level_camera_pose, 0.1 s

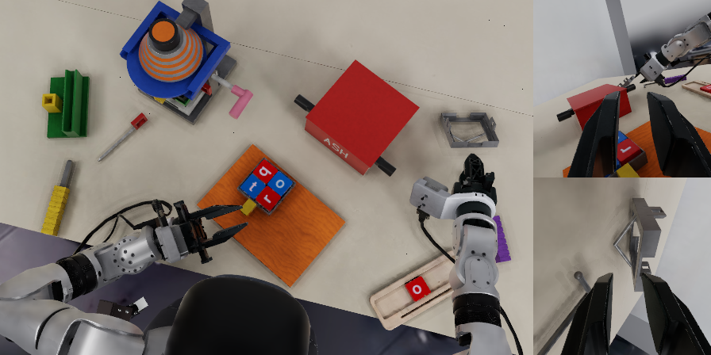R 330 866 230, 21 50 84, -2 -86 51, 23. L -42 794 132, 93 -25 27, 33 26 -91, 21. Camera 911, 0 97 23, 100 0 0
R582716308521550584498414551023 L490699283593475527533526409021

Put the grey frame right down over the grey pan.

R582715309521548585498413550022
